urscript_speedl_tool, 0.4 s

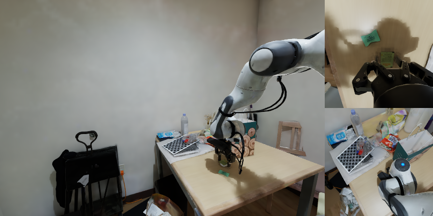R 400 501 707, 0 100 0, -38 0 92, 68. Camera 520, -1 15 99, 100 4 0

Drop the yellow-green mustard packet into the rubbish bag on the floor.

speedl(in_tool([0.000, 0.003, 0.002, -0.01, 0.00, 0.00]), a=5)
rq_move(187)
